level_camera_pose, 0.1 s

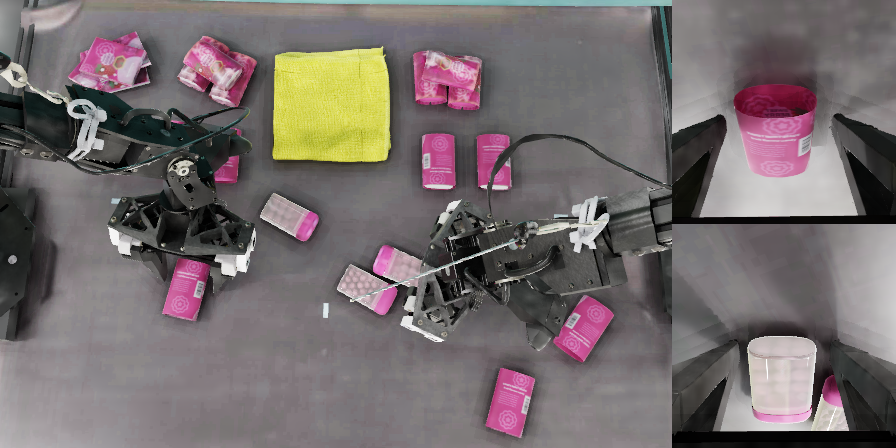R 105 793 163, -23 97 10, -40 0 -92, 48. L -175 790 162, -8 93 -36, 98 1 -21, 57. Camera 806, 0 96 28, 100 0 0
R526698291477597510460500408048 L456698290492593464598501479057

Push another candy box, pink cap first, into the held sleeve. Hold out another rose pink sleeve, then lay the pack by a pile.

R526698291477597510460500408044 L456698290492593464598501479054
